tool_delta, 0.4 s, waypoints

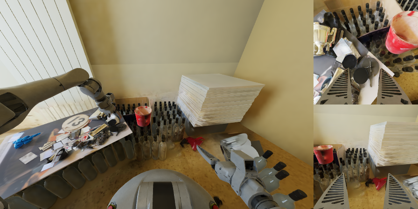R 287 436 302, 1 35 94, 100 -1 0, 119. L -354 451 591, -2 92 40, 99 8 -15, 87. Base. Camera 601, 0 49 87, 100 0 0

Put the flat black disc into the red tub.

R500500500 L437486538502493499504 B500500500
